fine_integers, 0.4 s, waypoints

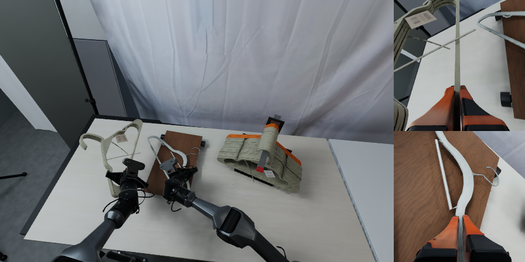R 412 130 60, 74 -11 -66, 29 -84 46, 5. L 321 356 172, 75 38 -55, 5 -85 -52, 6. Camera -95 46 946, 66 4 -75, 9 -100 2
41187,13032,5978,25133,6642,10760,479,32125,35554,17195,-23778,2454,-10833,558

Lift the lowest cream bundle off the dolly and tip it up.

41397,12692,5881,25045,6480,10752,0,32131,35551,17218,-23776,2452,-10839,0
